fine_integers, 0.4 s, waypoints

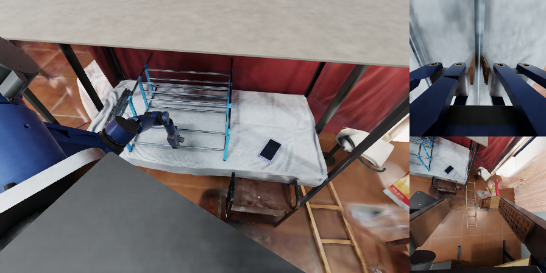R 284 -445 950, 54 0 -84, 47 -83 30, 75. L 503 528 34, 20 9 -98, -88 -41 -22, 12. Base. Head 31 52. Camera 14 31 996, 52 32 -79, 52 -85 0
28445,-44467,94957,27415,8376,8082,7522,50289,52771,3369,-24880,15864,-1858,1161,0,0,0,5480,9099

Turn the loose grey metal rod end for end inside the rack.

28442,-44461,94983,27400,8399,8087,7521,50315,52755,3016,-24890,15851,-1838,0,-12,-3,-6,5463,9096
